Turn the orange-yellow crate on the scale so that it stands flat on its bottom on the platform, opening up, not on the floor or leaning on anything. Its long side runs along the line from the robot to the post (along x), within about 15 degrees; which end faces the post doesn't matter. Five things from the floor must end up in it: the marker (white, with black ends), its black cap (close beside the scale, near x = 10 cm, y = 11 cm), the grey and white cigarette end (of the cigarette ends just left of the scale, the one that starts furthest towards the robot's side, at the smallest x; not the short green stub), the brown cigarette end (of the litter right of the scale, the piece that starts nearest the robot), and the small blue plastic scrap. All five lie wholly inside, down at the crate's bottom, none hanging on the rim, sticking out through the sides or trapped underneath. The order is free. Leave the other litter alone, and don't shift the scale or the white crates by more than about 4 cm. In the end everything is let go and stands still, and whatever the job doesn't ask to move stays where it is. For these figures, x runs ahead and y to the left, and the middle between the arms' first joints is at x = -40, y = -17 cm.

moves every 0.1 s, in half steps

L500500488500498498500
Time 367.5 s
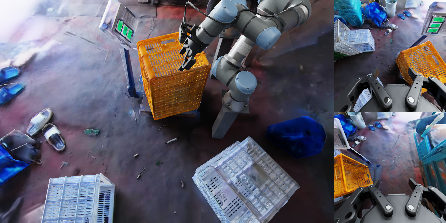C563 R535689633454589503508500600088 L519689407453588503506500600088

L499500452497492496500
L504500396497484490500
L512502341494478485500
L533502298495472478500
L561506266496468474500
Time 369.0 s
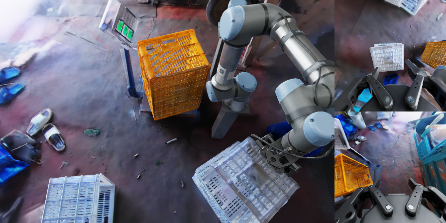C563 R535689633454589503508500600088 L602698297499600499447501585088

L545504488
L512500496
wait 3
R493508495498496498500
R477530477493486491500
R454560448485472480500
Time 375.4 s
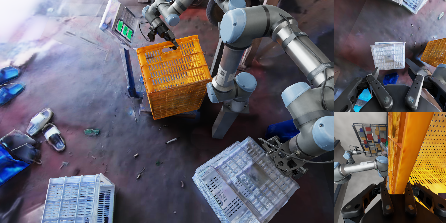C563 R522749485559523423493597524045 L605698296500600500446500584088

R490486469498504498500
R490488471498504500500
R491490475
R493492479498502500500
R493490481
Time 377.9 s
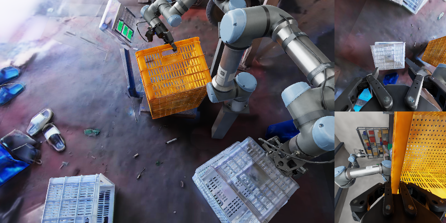C563 R519741475556521420494597521018 L605698296500600500446500584088

hold
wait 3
R502496512500492500490
R503492524502482502490
R505490534503474504490
R506498525504480501490
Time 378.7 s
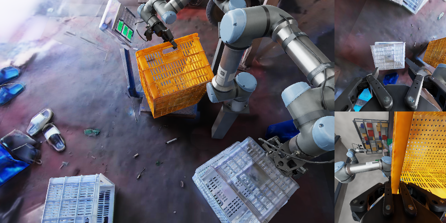C563 R520739479564523427490597521018 L605698296500600500446500584088

R506498525504480501490
R508498527506478501490
R509496533505472503490
R513498533506472503490
R515500532506470503490
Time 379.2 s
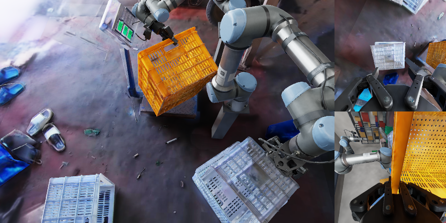C563 R521737486576527441484596522018 L605698296500600500446500584088

R516500530506472503490
R518500528506470503490
R522500527507470505490
R521500523507472505490
R523502523507472505490
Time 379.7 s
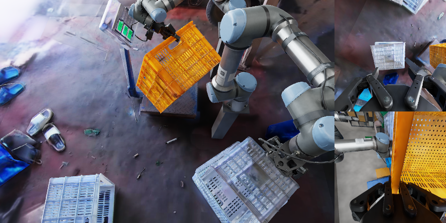C563 R525736491585532458476594522018 L605698296500600500446500584088

R523500523507470507490
R523502523507472505490
R525502521507474507490
R527502521507474507490
R529502520507472509490
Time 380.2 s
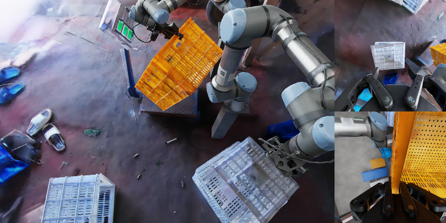C563 R530736496590539480465591520018 L605698296500600500446500584088

R527502519505472509490
R528502516505472509490
R528504516505474509490
R533504518505474509490
R532504516506474511490
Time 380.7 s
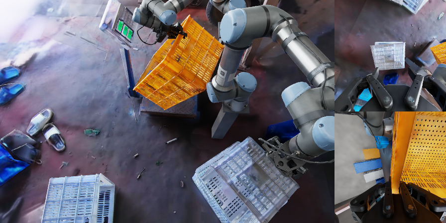C563 R536737499588547499454588515018 L605698296500600500446500584088

R532504516506472511490
R532508514504474512490
R532508512503476510490
R534510511504476512490
R523506509503482508490
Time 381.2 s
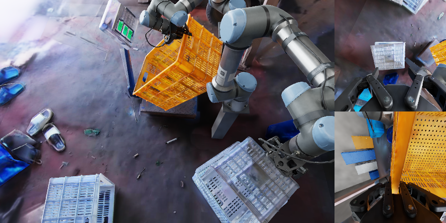C563 R542738501583554515445583508018 L605698296500600500446500584088

R523508509503482510490
R525508509501482510490
R534512510504478512490
R525510509501482508490
R523512507503488508490
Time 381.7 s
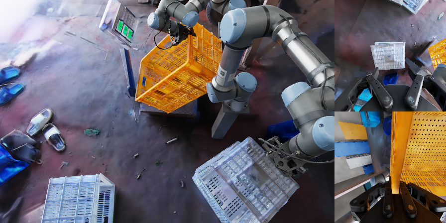C563 R548740502575560527438578499018 L605698296500600500446500584088

R525514507501492510490
R531516506502494512490
R531516506502494512490
R529516506502494512490
R529516506503494510490
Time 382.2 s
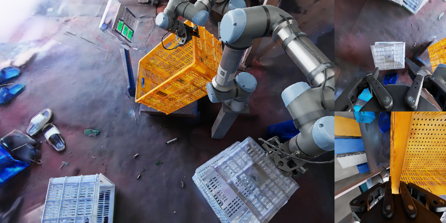C563 R555743503568566530431572497018 L605698296500600500446500584088

R527518504501496510490
R527518504501498510490
R527520504502498512490
R529520502501498510490
R529520502501498510490
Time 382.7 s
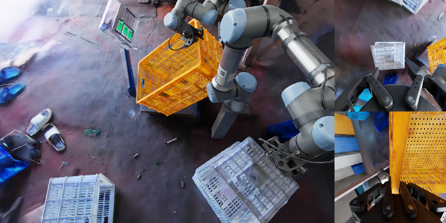C563 R561747503563571531426567496019 L605698296500600500446500584088

R529520502501500510490
R527520502501500510490
R521518505501500510490
R519516503501498508490
R517514504501498508490
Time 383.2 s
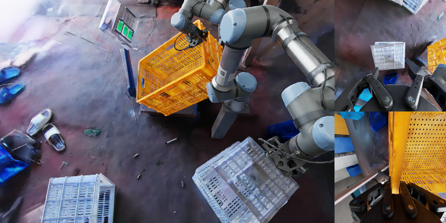C563 R566751503558576531421562496019 L605698296500600500446500584088

R516516502501498506490
R514514502501500506490
R512514502503500506490
R512512502503500506490
R510512503
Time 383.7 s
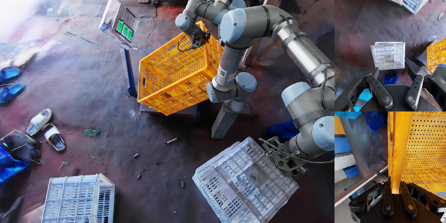C563 R569753503555578531419559496021 L605698296500600500446500584088

R510510503501498504490
R508510503
R508510503501498506490
R506510503
R506508503
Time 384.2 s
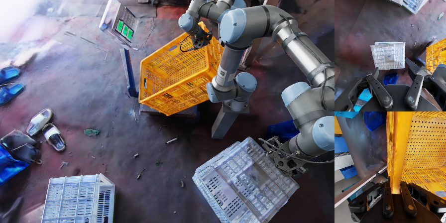C563 R571755502552579531418556495022 L605698296500600500446500584088

R505508503
R505506503502500502490
R505506503
R505506503503500504490
R503508504
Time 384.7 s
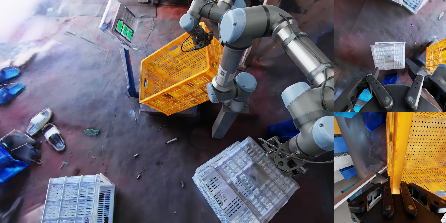C563 R573756502552580531417556496022 L605698296500600500446500584088

R503506504
R503506504500498502490
R505506503
R505506503501498504490
R505506503
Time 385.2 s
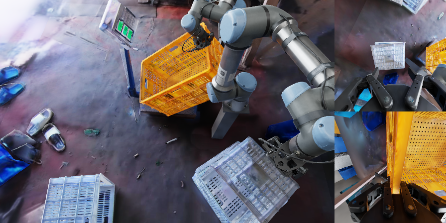C563 R573756502551580531416555495023 L605698296500600500446500584088

R505506503
R503506504
R503506504
R501504504
R500504502
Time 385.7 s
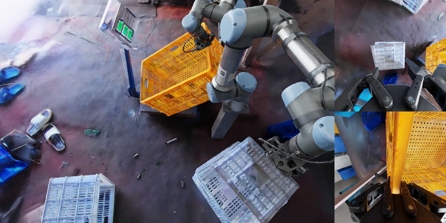C563 R574757502550581531416554495023 L605698296500600500446500584088

hold
hold
R498502502
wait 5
R490498497
R477494495
R467490492500498502490
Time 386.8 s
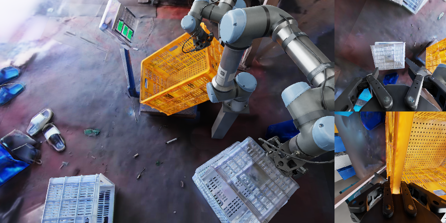C563 R572757502550581532416554495024 L605698296500600500446500584088

R466490490
R468490490502498502490
R468490490
R469490492
R489500495
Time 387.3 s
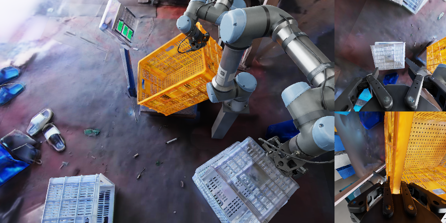C563 R565755500549581534415553495024 L605698296500600500446500584088

R510510499
R526518500
R526518500
R526516500
R526516500
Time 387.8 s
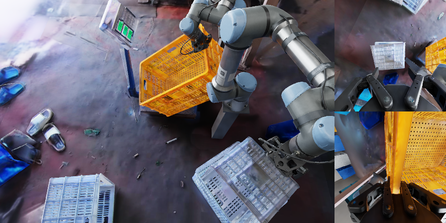C563 R570758501549581534416553495024 L605698296500600500446500584088

R526516498500498502490
R526516498
R526516498499498504490
R526518500499500506490
R528518498499500506490
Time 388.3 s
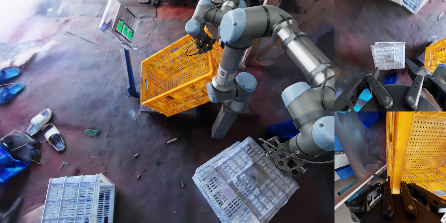C563 R576761501547581534415552494023 L605698296500600500446500584088

R526518498499500506490
R526516498
R522514499499500504490
R522514499499500504490
R524516499499500506490
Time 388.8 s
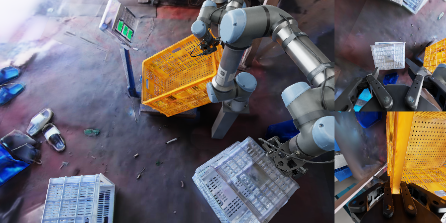C563 R583765501544583534413549495022 L605698296500600500446500584088

R526518500499500506490
R526518498
R526518500499500504490
R526518498499498504490
R526518500499498506490
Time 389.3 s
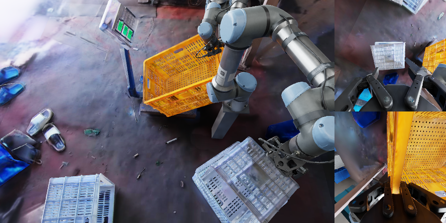C563 R589769501541585534411546494022 L605698296500600500446500584088

R522514499
R522514501499500504490
R524516499499500504490
R528518500499500506490
R528518500
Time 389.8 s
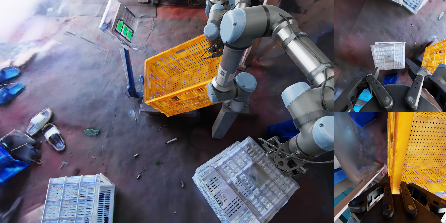C563 R595773501538586534410542494022 L605698296500600500446500584088

R526518500499500506490
R526518500
R526518500499500506490
R522514499
R524516499501500506490
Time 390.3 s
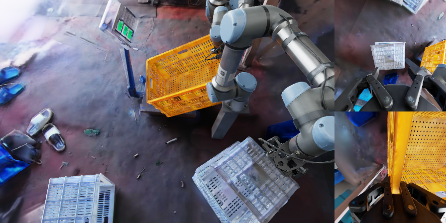C563 R601777501535588534408539494021 L605698296500600500446500584088

R524518499
R526520500499500506490
R524520501499500506490
R524520501499500506490
R526520500499500506490
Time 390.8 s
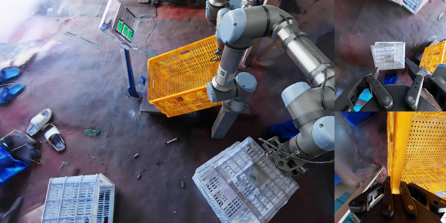C563 R606781501531589533406535494022 L605698296500600500446500584088

R526520500
R522518501499500506490
R520518499
R522520501501500506490
R524522501501500506490
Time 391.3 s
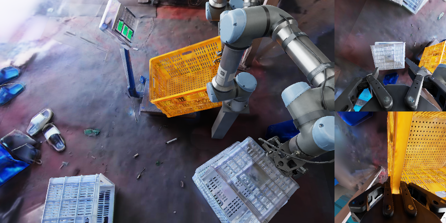C563 R612785502527590533405531494021 L605698296500600500446500584088

R524524501501500506490
R524524501499500506490
R524522501
R523522503499498506490
R520520501
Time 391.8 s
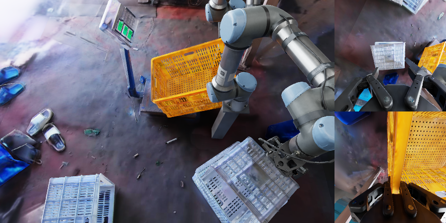C563 R617790502523592533404526494021 L605698296500600500446500584088

R520520501501500506490
R520522499501500506490
R522524501501500506490
R522524501499500506490
R522524501499500506490
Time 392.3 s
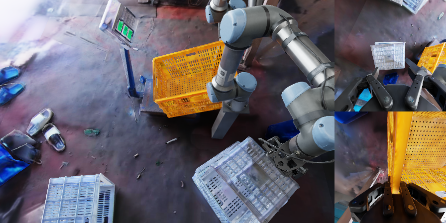C563 R622795502519593533403522494021 L605698296500600500446500584088

R522524501499500506490
R522524501501500506490
R518522502
R518522502501500504490
R518524502499500504490
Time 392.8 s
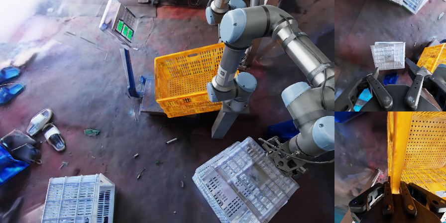C563 R627800502516593533402518494021 L605698296500600500446500584088

R521526503499500506490
R520526501499500506490
R520526501501498506490
R520526501501498506490
R520526501501500506490
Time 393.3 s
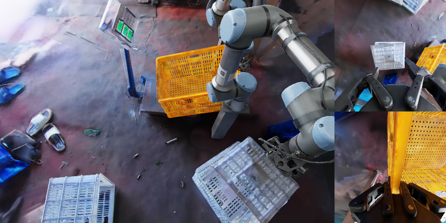C563 R632806502511594533401514493021 L605698296500600500446500584088

R516522502499500506490
R516524502
R514526502501500506490
R516530500501500506490
R514528502501500508490
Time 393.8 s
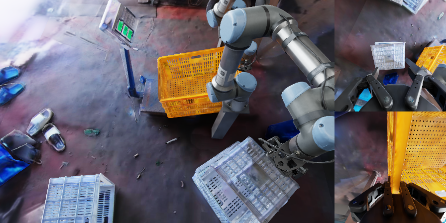C563 R636812502507594533401509494021 L605698296500600500446500584088

R514528500499500506490
R512530502499500506490
R512530502499500506490
R510526503501500506490
R494518501
